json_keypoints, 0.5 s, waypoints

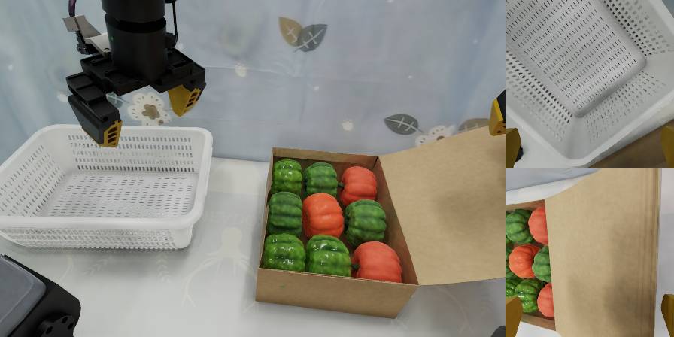R 242 -295 208, 29 34 -89, -5 -93 -37, 92. L 245 180 192, 11 17 -98, 82 -57 -1, 93. Camera -70 16 405, 75 5 -66, 9 -99 3
{"right": {"points": [206.6, -336.1, 314.8, 244.3, -243.3, 228.3, 239.2, -346.9, 187.0]}, "left": {"points": [231.9, 159.1, 309.2, 291.3, 147.6, 191.3, 199.1, 212.1, 192.2]}}

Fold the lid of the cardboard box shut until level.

{"right": {"points": [212.8, -333.9, 289.4, 241.5, -241.2, 199.2, 237.9, -346.2, 159.9]}, "left": {"points": [231.8, 159.0, 309.1, 291.5, 147.6, 191.2, 199.0, 212.4, 192.2]}}
